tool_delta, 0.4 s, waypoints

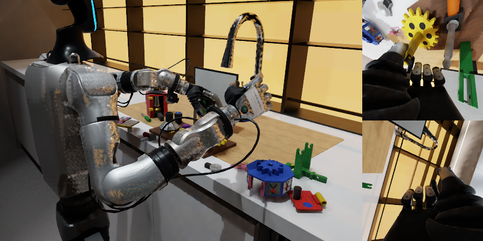R 144 142 671, 2 -26 97, -94 33 11, 24, tips -6 -76 142, -4 -116 143, 3 -82 91, 19 -84 92, 32 -91 85. L 85 278 813, 28 81 -52, 92 -6 40, 26, tips -3 82 138, -2 123 140, 6 89 85, 19 95 84, 32 100 78. Camera 378, 0 33 94, 100 0 0

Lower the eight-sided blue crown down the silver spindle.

R500500500500500500504t500499500i500500500 L500499495501500500504t500500500i500500500
